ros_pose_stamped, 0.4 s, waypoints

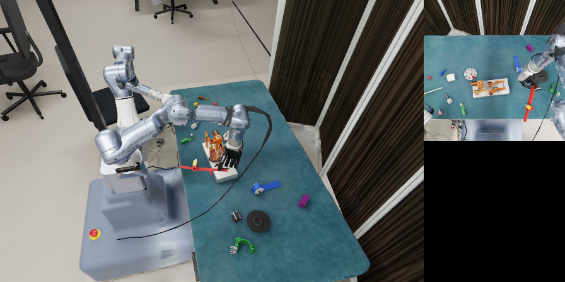R 368 -223 256, -83 -36 -43, 21 52 -83, 15, tips -19 100 102, -38 115 130, -34 78 77, -48 82 64, -65 80 58. L 236 414 69, 30 28 -91, 72 -69 3, 53, tips -4 91 126, 11 132 148, 13 82 71, 32 78 72, 49 80 66. Camera 225 -829 1142, 12 65 -75, 98 -19 -1
right_pose: {position: {x: 0.3676, y: -0.2231, z: 0.2559}, orientation: {x: -0.310, y: -0.788, z: 0.377, w: 0.375}}
right_gripper: {position: 0.0152}
right_thumb: {thumb_x: -0.0188, thumb_y: 0.1001, thumb_z: 0.1016}
right_index: {index_x: -0.0385, index_y: 0.1153, index_z: 0.1304}
right_middle: {middle_x: -0.0342, middle_y: 0.0775, middle_z: 0.0771}
right_ring: {ring_x: -0.0475, ring_y: 0.0816, ring_z: 0.0644}
right_little: {little_x: -0.0653, little_y: 0.0803, little_z: 0.0582}
left_pose: {position: {x: 0.2356, y: 0.4140, z: 0.0692}, orientation: {x: -0.898, y: -0.387, z: -0.198, w: 0.071}}
left_gripper: {position: 0.0533}
left_thumb: {thumb_x: -0.0040, thumb_y: 0.0907, thumb_z: 0.1256}
left_index: {index_x: 0.0115, index_y: 0.1324, index_z: 0.1483}
left_middle: {middle_x: 0.0131, middle_y: 0.0816, middle_z: 0.0715}
left_ring: {ring_x: 0.0324, ring_y: 0.0784, ring_z: 0.0722}
left_little: {little_x: 0.0493, little_y: 0.0803, little_z: 0.0656}

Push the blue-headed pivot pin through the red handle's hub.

right_pose: {position: {x: 0.3677, y: -0.2234, z: 0.2559}, orientation: {x: -0.310, y: -0.789, z: 0.376, w: 0.375}}
right_gripper: {position: 0.0000}
right_thumb: {thumb_x: -0.0189, thumb_y: 0.0999, thumb_z: 0.1019}
right_index: {index_x: -0.0385, index_y: 0.1151, index_z: 0.1304}
right_middle: {middle_x: -0.0342, middle_y: 0.0775, middle_z: 0.0770}
left_pose: {position: {x: 0.2340, y: 0.4351, z: 0.0616}, orientation: {x: -0.891, y: -0.379, z: -0.232, w: 0.090}}
left_gripper: {position: 0.0618}
left_thumb: {thumb_x: -0.0039, thumb_y: 0.0901, thumb_z: 0.1261}
left_index: {index_x: 0.0114, index_y: 0.1333, index_z: 0.1484}
